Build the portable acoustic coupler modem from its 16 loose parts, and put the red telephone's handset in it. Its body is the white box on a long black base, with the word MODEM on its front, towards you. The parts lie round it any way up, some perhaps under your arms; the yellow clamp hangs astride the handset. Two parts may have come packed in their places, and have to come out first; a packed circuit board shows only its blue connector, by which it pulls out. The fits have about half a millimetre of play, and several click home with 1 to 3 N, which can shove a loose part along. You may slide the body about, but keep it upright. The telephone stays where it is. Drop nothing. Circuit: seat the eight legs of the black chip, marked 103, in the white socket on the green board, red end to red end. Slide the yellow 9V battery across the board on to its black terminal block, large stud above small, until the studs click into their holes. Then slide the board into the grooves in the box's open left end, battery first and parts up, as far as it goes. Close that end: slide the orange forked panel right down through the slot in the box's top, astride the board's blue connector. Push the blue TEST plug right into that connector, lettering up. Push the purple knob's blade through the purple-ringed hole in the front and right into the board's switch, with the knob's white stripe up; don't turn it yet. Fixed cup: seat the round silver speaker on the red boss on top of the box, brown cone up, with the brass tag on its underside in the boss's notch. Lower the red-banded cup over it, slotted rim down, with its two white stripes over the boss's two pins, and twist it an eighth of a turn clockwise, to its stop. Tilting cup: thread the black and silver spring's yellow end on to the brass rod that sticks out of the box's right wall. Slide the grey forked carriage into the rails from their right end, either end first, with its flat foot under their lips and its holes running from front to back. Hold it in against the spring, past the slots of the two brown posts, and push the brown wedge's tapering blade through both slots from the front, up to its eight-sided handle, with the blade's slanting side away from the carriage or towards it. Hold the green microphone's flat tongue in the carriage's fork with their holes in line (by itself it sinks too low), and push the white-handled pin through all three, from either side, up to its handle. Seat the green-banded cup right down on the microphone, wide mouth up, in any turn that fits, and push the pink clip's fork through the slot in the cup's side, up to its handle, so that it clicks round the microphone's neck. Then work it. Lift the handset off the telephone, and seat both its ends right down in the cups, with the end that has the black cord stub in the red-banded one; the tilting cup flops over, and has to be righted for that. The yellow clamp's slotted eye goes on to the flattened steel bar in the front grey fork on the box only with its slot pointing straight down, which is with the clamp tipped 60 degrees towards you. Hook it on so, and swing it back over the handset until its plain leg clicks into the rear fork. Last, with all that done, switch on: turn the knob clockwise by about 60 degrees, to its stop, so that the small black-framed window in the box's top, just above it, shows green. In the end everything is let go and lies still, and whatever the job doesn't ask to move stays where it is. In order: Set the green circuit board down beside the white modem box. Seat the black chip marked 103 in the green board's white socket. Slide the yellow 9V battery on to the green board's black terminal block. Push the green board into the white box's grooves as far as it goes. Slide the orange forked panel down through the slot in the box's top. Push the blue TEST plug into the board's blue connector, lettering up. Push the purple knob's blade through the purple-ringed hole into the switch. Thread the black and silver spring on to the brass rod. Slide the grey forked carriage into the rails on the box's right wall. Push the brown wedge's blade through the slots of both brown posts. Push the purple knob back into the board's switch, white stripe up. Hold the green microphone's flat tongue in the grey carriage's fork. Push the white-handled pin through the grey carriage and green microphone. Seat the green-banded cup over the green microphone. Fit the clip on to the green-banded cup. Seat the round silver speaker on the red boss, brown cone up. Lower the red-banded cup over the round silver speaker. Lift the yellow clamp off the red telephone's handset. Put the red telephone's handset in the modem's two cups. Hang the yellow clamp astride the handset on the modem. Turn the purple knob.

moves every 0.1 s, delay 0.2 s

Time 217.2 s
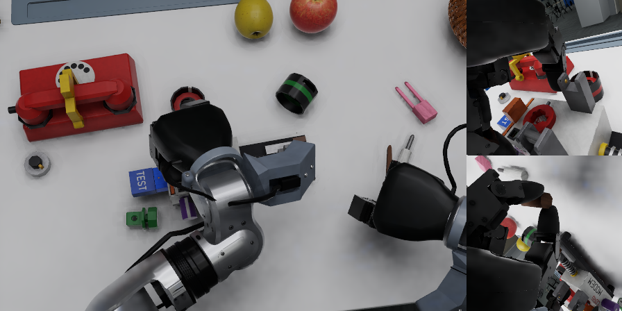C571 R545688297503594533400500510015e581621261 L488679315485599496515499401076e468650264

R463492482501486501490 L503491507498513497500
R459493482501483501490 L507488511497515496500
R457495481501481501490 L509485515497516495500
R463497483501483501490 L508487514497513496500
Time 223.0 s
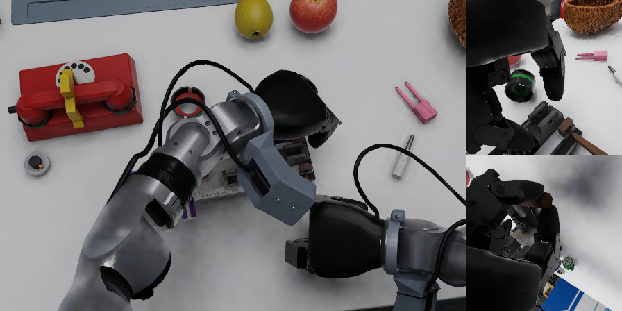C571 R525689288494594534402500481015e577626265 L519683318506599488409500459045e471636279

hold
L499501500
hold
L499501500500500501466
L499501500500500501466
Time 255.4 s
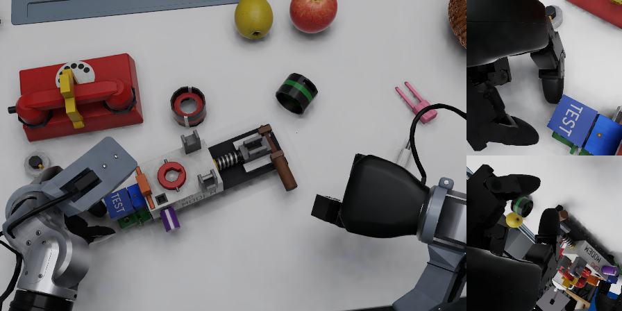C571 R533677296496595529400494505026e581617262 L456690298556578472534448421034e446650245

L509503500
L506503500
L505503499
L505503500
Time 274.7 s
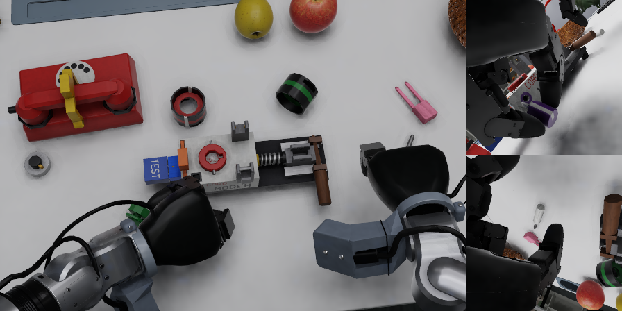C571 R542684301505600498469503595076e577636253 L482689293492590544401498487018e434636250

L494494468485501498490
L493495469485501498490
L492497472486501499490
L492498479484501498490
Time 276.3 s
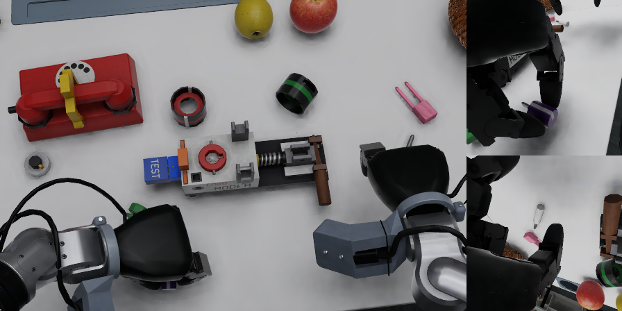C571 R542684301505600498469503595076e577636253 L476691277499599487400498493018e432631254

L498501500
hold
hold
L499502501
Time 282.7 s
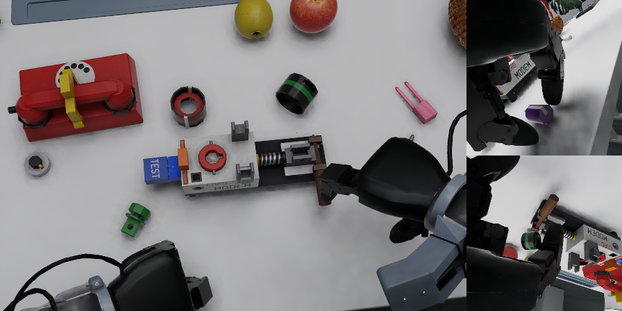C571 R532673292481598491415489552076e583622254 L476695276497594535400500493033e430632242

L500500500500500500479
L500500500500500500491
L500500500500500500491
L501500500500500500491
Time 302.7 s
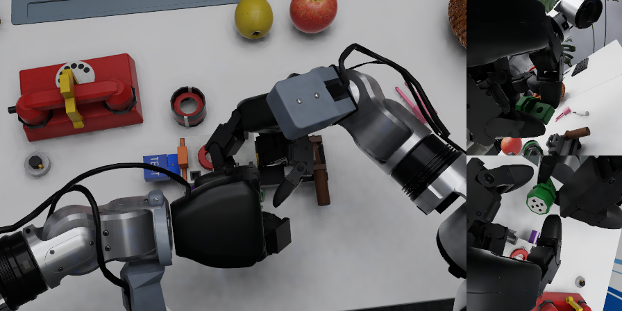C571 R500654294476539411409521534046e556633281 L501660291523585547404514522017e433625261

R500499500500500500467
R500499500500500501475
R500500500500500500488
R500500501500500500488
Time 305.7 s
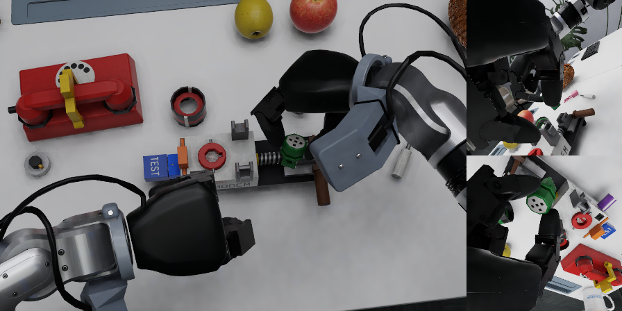C571 R514665312485594469407497537026e563630278 L488658288511590543401509506028e427616252

R508507507518487496490 L466515503494490502500
R506505504511490497490 L476512502496493501500
R504505502509490498490 L477516502495492501500
R503505502508490498490 L475521503495491502500
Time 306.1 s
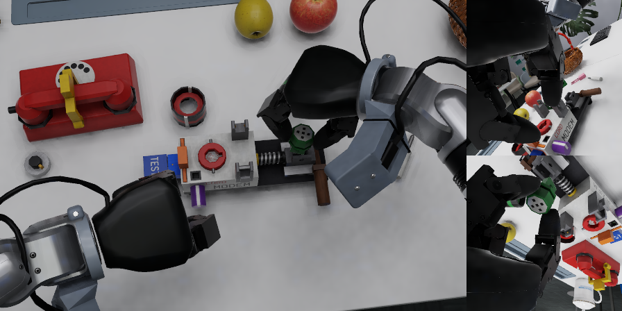C571 R517667315491599488403494522026e564629279 L478662288504592538400507495028e425613248

R503506502508489497490 L469525504494490504500
R502507500506489497490 L482526505496491504500
R501507499504490498490 L495524504496493503500
R501507499502492498490 L503522504497494502500
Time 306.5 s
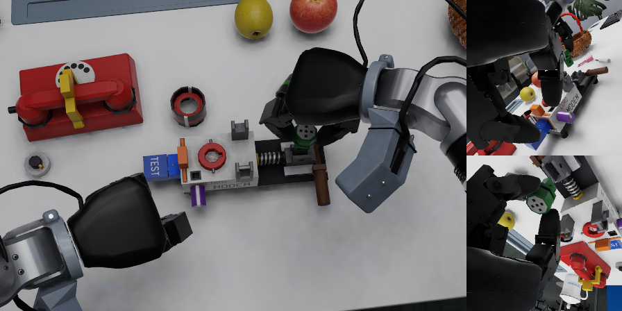C571 R518669316495600497401495510026e563627280 L470669289499594533401504485028e425614247

R501506499501493498490 L501519504498495502500e503519502
R501505499501495499490 L501516503498496502500e503516500
R501504499501496499490 L500511504499497502500
R500503499501497499490 L500507505500498502500
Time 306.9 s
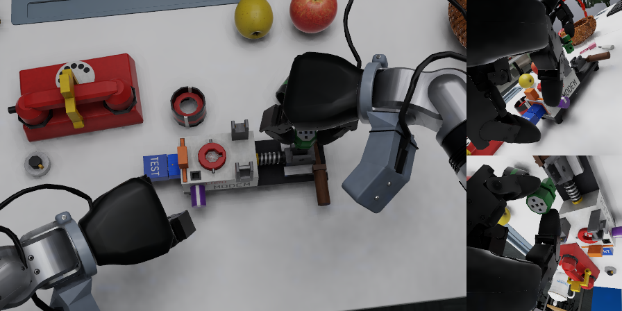C571 R519670316497600500400497500026e561627282 L472677290496596529402502479028e426620248

R500502499 L500506502
R500505499500498500490 L500504501
R500507499500497500490 L499502500
R500509499499497500490 L499502499
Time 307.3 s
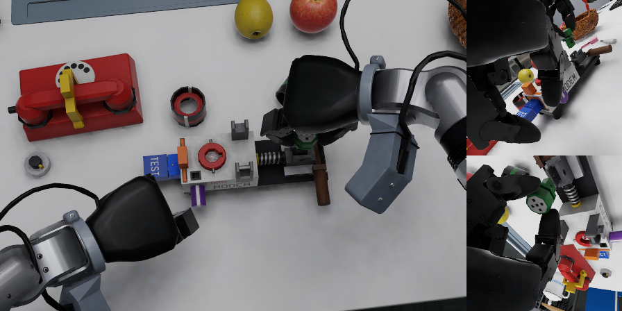C571 R519671316497600502400498497026e560626282 L472678291494596529403501478028e427622249

R501507499 L499502499
R501505499 L499502499
R501502500
hold
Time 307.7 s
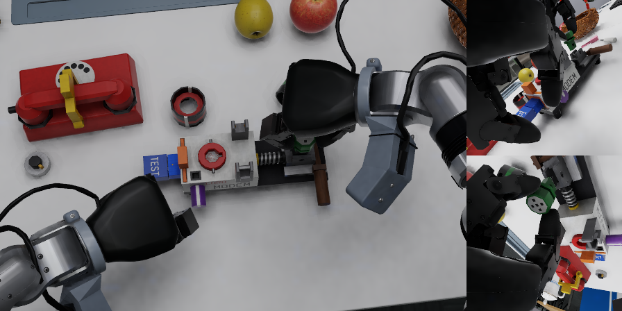C571 R519673316498600501400498494026e559626283 L472679291494596529403501477028e427622249

hold
hold
hold
hold
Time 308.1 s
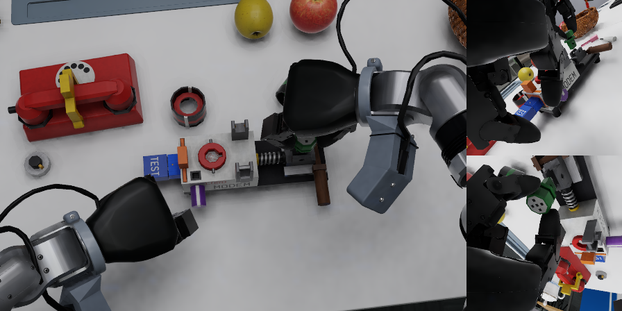C571 R519673316498600501400498494026e559626283 L472679291494596529403500477028e427623249

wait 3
R498501499
R498503499500499501490
R498502499
R500503499
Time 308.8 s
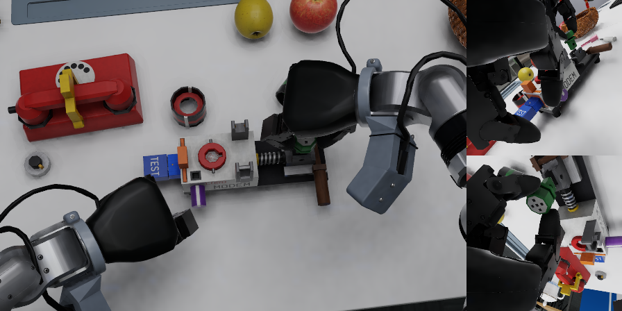C571 R519673316497600501400497494026e559626283 L472679291494596529403501477028e427623249

R502502500
R502502500
R502502500
R502502500
hold
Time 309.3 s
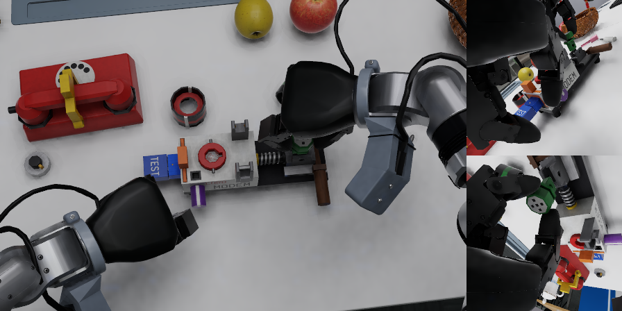C571 R518674316496600501400496494026e558627283 L472679291494596529403501477028e427623249

hold
hold
hold
R501501499
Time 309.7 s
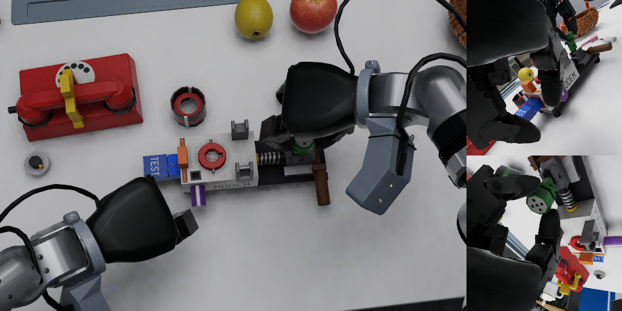C571 R519674316497600501400497493026e558627283 L472679291494596529403501477028e427623249

R501502499
R501503499
R501504499500501499490
R501505499
R501504500
R500503500
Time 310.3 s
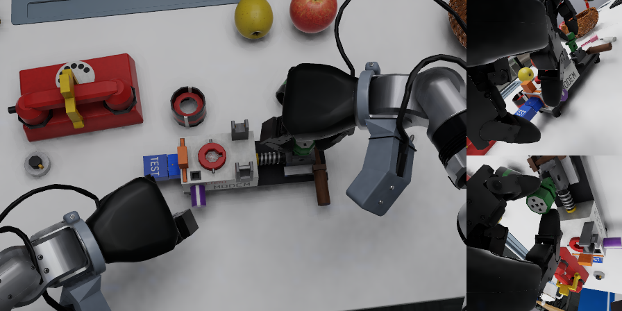C571 R519675316498600501400498494026e558627283 L472679291494596529403501477028e427623249

R500504499
R501504500
R501504500
R501504499
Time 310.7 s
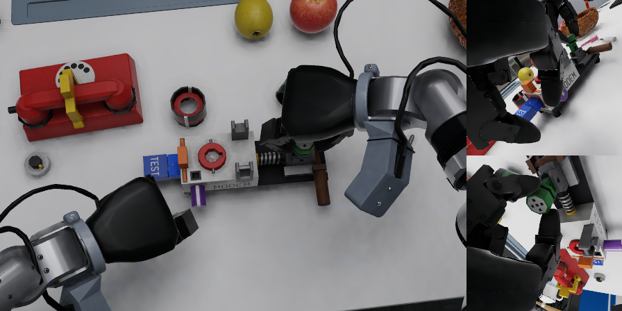C571 R519676316497600501400497494026e558627283 L472679291494596529403501477028e427623249

R501502500
hold
hold
R501503499501500500490
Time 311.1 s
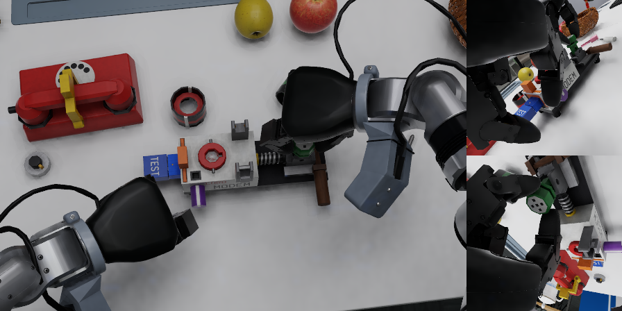C571 R519677316498600501400498494026e558627283 L472679291494596529403501477028e427623249

R500506499503500500490
R500508499504500499490
R501507499504500499490
R501505499
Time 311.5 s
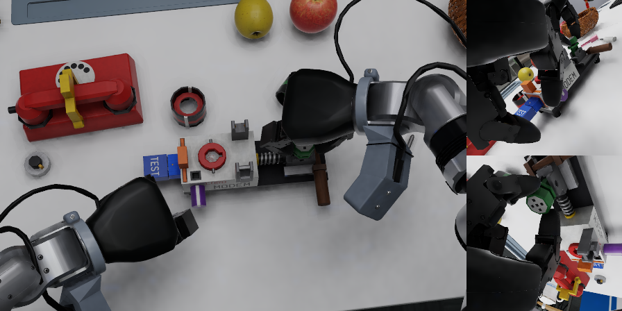C571 R519678316498600503400498494026e558628282 L472679291494596529403501477028e427623249

R501504499
R501505499
R501505499
R501505499
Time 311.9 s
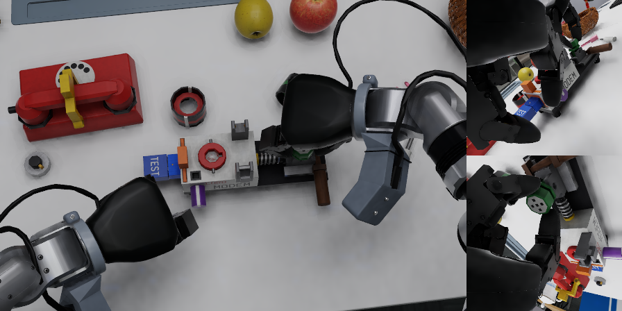C571 R519679316497600506400498494026e559629282 L472679291494596529403501477028e427623249

R501504499
R501503499
R502503499
R502503499
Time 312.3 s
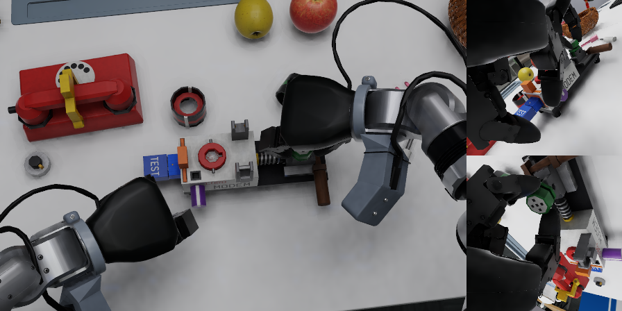C571 R519680316497600506400498494026e559629282 L472679291494596529403501477028e427623249

R502502499
R501502499
R501502499
R501502499
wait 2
R501500499500500500521
R500500500500500500521
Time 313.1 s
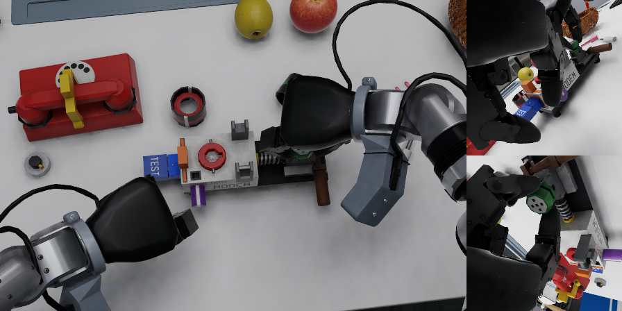C571 R519680316497600506400498494027e559629282 L472679291494596529403501477028e427623249

R500499500500500500515
R497496502501500501510
R497488502502500501508
R496480502502500502506
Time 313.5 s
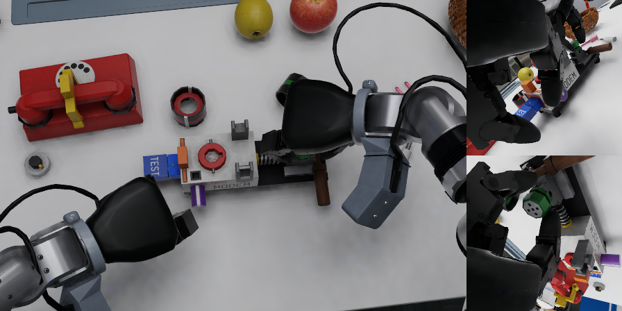C571 R520682315500600505400500495036e559629281 L472679291494596529403501477028e427623249

R496474502502505504506
R497474502502511504505
R510477502503517505505
R521478504504519505500
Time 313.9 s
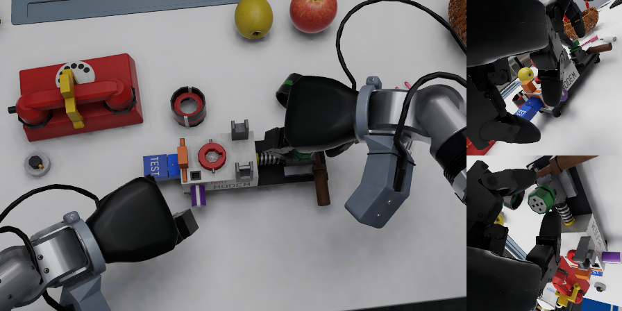C571 R522677314503600505400503500038e563629279 L472679291494596529403501477028e427623249

R531485505505518504500
R531491506505515505500
R531496506504512505500
R532501506504512504500
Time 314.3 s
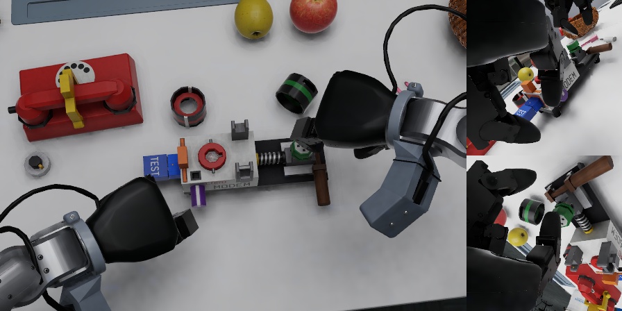C571 R532675314503600507402502521038e571628272 L472679291494596529403501477028e427623249

R536506506504512503500
R536509506504511502500
R535511507504512501500
R530513505503512501500
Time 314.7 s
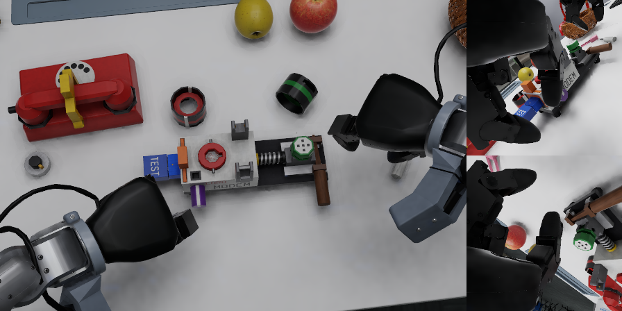C571 R543678316501600508406498534038e574628268 L472679291494596529403501477028e427623249

R526513504503511501500
R521510505503509500500
R514507504502506500500
R510507503502507500500
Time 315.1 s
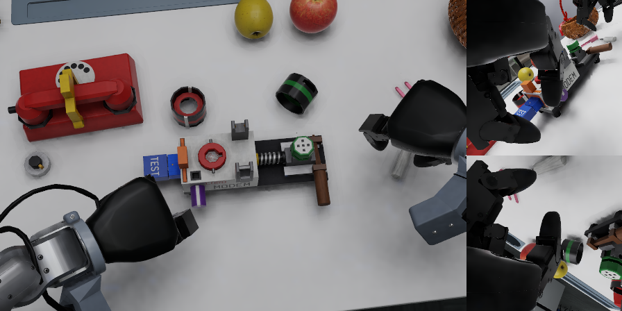C571 R552684317502600510411497545038e575629267 L472679291494596529403501477028e427623249

R507507503502507501500
R506507504503507501500
R505505505503507501500
R505504504503507501500
